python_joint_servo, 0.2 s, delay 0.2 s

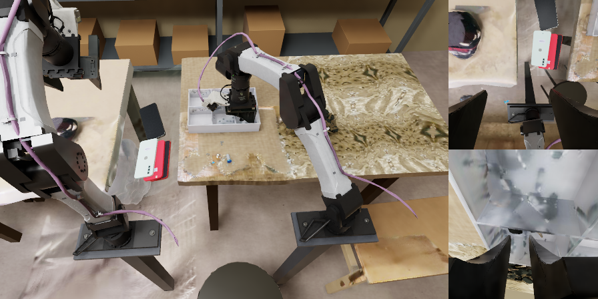R joints 31 142 127 -83 -4 -60, 376 -96 27, -16 -2 -99, 99 2 -16, 24. L joints 11 86 111 -87 4 9, 278 349 304, 47 2 -88, 2 -100 -1, 87. Camera -240 40 777, 55 -4 -83, -6 -100 1
right.servo_j([0.539, 2.484, 2.212, -1.446, -0.067, -1.050])
right.gripper.move(0.024)
left.servo_j([0.196, 1.501, 1.929, -1.514, 0.075, 0.162])
left.gripper.move(0.087)

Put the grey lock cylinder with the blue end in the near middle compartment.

right.servo_j([0.539, 2.482, 2.228, -1.454, -0.071, -1.050])
